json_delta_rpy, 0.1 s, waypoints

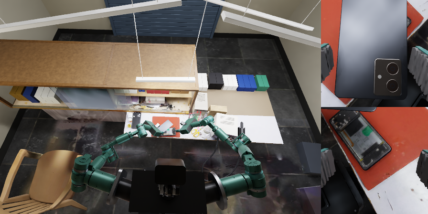R 479 -123 114, 18 53 -83, 81 -56 -18, 80. L 455 53 106, 24 -49 -84, -74 -65 18, 75. Camera -82 38 1528, 47 1 -88, 3 -100 1

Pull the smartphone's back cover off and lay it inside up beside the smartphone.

{"right": {"position": {"x": 0.1, "y": -4.4, "z": 6.6}, "rotation": {"roll": 0.9, "pitch": 1.2, "yaw": -4.1}}, "left": {"position": {"x": -4.1, "y": -2.4, "z": 5.4}, "rotation": {"roll": -0.5, "pitch": 1.2, "yaw": 4.4}, "grip": 0.82}}
